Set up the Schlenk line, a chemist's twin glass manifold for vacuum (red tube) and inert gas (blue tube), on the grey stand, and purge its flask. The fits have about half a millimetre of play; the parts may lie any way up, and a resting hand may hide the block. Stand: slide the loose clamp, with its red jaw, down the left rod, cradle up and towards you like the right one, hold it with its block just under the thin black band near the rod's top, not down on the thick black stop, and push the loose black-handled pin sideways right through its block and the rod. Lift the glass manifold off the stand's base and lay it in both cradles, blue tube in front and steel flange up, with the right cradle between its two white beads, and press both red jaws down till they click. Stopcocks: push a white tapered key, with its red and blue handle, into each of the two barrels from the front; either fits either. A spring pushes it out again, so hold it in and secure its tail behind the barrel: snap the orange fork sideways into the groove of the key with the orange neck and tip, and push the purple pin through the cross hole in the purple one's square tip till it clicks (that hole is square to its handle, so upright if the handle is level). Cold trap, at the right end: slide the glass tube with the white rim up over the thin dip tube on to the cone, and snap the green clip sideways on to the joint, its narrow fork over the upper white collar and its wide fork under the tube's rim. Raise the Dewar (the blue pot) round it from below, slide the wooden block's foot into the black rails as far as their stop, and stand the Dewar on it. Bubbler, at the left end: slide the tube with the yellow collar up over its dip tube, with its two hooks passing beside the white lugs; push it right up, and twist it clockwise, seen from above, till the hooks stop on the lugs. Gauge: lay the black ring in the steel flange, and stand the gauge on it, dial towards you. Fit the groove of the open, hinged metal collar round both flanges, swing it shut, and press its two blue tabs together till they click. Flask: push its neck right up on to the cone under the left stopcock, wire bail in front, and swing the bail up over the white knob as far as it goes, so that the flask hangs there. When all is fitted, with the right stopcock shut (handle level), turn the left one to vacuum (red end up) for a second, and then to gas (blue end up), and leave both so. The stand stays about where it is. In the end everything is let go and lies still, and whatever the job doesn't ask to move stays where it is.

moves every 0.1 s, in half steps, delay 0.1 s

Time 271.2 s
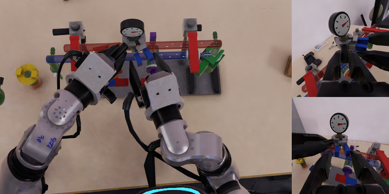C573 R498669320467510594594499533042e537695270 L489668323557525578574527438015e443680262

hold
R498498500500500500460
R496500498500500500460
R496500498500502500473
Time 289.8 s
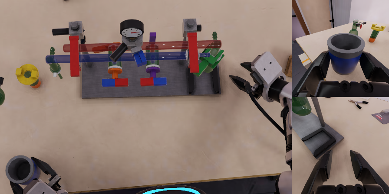C573 R554722332439554558568500573039e573688262 L433714274428516567568500573058e472703198

hold
hold
hold
L519502516502516500490
L535502533504532498490
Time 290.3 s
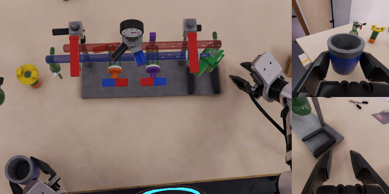C573 R554722332439554558568500573039e573688262 L433714274428516568569500573058e471702198

L558506551504550498490
L572506556504560498490
L586506557504568498490
L594506556504570498490
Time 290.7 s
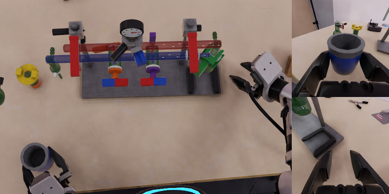C573 R554722332439554558568500573039e573688262 L444714283457513589590499544058e465701198

L598506550504572498490
L601504546504572498490
L599504536502572500490
L600504530500572500490
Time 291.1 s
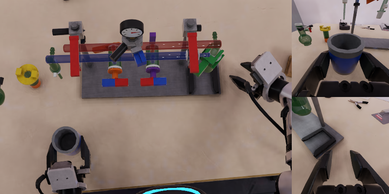C573 R554722332439554558568500573039e573688262 L462714292500510599600500500058e457701203

L591506521498570500490
L583506517498566500490
L575508510496566502490
L574506506494570504490
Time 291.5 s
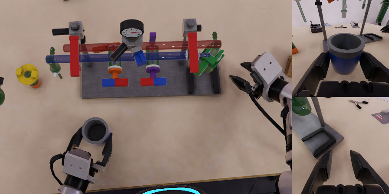C573 R554722332439554558568500573039e573688262 L476715295537511592593501463058e450701210

L566506501492572503490
L556506500492570503490
L536518499492554503490
L520530500492540501490
